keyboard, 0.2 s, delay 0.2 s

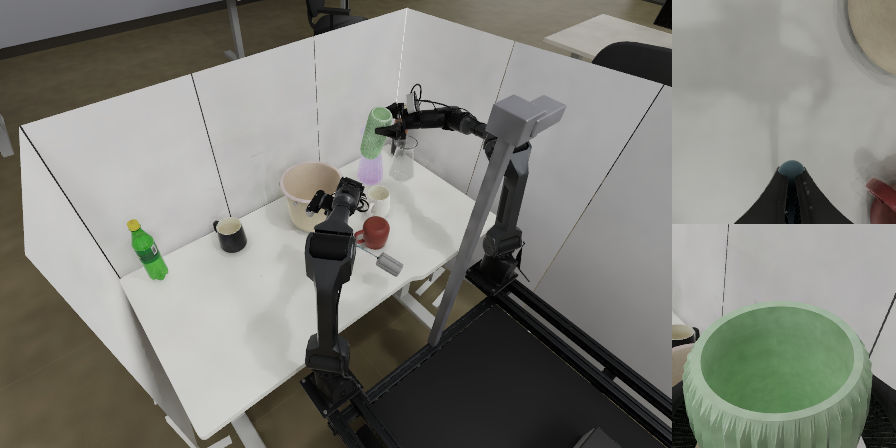R 137 688 1105, -99 12 7, 5 -19 98, 72. L -13 878 813, -22 95 24, 43 -13 89, 2. Camera 1049, 0 72 69, 100 0 0

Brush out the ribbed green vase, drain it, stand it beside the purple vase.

R> a3 r2 w6 i4 e2 l2 x40 L> d2 f30 w2 k3 q3 l3 x2
